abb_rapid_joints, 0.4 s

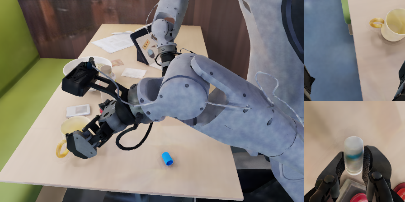R joints 19 -42 -68 -100 -103 -3 -30, 263 -192 53, -18 60 -78, 45 76 48, 24. L joints 88 -84 -93 -127 78 -8 -64, 462 236 240, 82 -14 -56, -18 -98 -1, 121. Camera 297 596 591, 5 -80 -60, -100 -6 0
T_ROB_R: MoveAbsJ [19.4,-41.6,-67.8,-100.4,-102.6,-3.2,-30.2], vmax, fine, tool0;
T_ROB_R: g_MoveTo 24.4;
T_ROB_L: MoveAbsJ [88.1,-84.0,-93.0,-126.9,77.7,-7.7,-63.8], vmax, fine, tool0;
T_ROB_L: g_MoveTo 120.6;

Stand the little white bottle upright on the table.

T_ROB_R: MoveAbsJ [10.6,-42.2,-61.7,-94.0,-88.5,-2.5,-35.8], vmax, fine, tool0;
T_ROB_R: g_MoveTo 0.0;
